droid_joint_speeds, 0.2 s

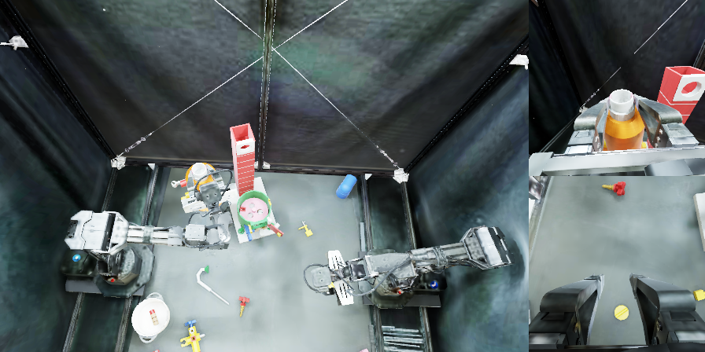R joints 10 -35 45 2 50 -2, -54 -198 185, -10 47 -88, 98 20 -1, 28. L joints 2 5 4 86 110 -101, 216 176 384, 92 39 0, 39 -92 -1, 42. Camera -207 7 1226, 44 -2 -90, 4 -100 4

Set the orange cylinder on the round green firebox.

[0.00, 0.00, 0.00, 0.00, 0.00, 0.00, 0.53, -0.02, 0.41, -0.52, 0.03, 0.01, 0.15, 1.00]
